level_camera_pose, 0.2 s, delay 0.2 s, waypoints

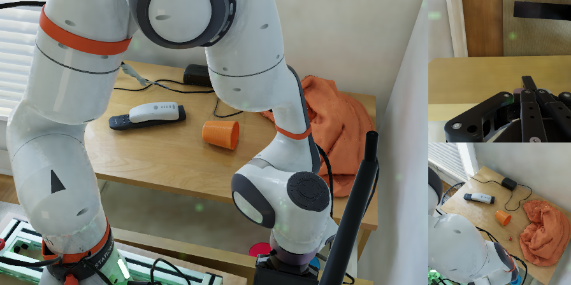R 146 901 472, 0 100 7, -97 -2 25, 0. Camera 876, 0 71 71, 100 0 0
R537725368500600507403498525000

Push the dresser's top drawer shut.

R538731371500600500403500523000
